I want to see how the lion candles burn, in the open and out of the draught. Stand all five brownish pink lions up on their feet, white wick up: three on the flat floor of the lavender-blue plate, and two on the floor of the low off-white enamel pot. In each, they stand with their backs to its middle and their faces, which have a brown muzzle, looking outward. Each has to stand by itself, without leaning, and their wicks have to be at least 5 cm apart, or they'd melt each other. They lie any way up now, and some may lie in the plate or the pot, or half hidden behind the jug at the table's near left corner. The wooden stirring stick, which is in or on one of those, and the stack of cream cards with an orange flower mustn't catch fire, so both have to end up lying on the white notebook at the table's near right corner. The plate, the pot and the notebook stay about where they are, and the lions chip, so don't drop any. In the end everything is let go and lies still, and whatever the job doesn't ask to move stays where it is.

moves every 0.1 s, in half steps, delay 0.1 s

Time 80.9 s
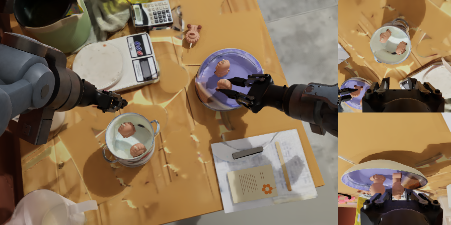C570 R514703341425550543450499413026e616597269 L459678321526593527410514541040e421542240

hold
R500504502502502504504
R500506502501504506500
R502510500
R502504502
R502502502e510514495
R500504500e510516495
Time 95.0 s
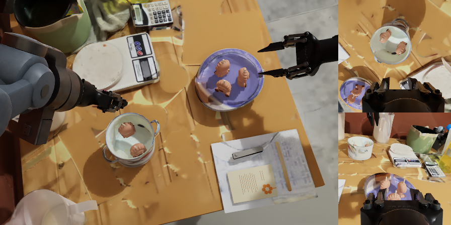C570 R535689345414550512502479598050e627616258 L459678321526593527410514541040e421542240

hold
hold
hold
hold
hold
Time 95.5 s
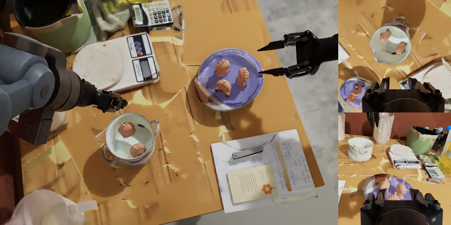C570 R535688345414550512501479598050e627616258 L459678321526593527410514541040e421542240

hold
hold
hold
hold
hold
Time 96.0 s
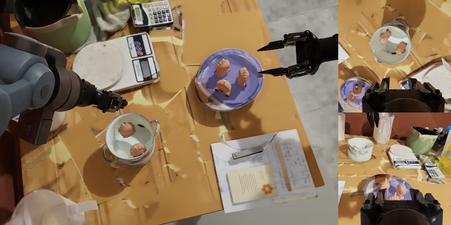C570 R535688345414550512502479598050e627616258 L459678321526593527410514541040e421542240

hold
hold
hold
hold
hold
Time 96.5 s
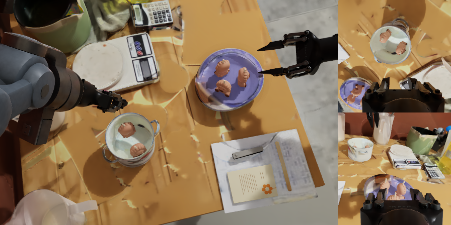C570 R535688345414550512502479598050e627616258 L459678321526593527410514541040e421542240

done
